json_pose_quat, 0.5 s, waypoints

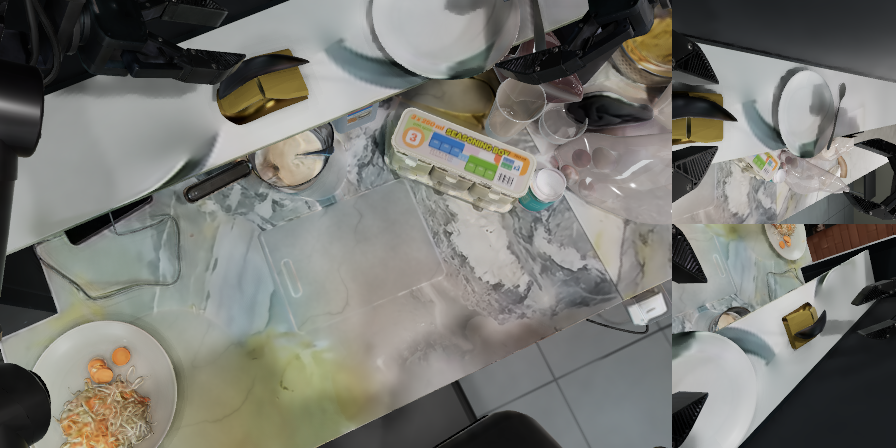R 474 -297 436, 36 68 -64, 88 -47 -1, 92. L 586 -10 449, -4 -76 -65, -100 4 1, 56. Camera 215 20 1021, 21 -10 -97, -41 -91 0
{"right": {"position": [0.474, -0.297, 0.436], "rotation": [0.219, -0.778, -0.464, -0.362], "gripper": 0.092}, "left": {"position": [0.586, -0.010, 0.449], "rotation": [0.306, 0.628, -0.654, 0.288], "gripper": 0.056}}

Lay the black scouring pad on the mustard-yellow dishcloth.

{"right": {"rotation": [0.220, -0.778, -0.464, -0.362]}, "left": {"position": [0.589, 0.004, 0.468], "rotation": [0.304, 0.630, -0.653, 0.292], "gripper": 0.057}}
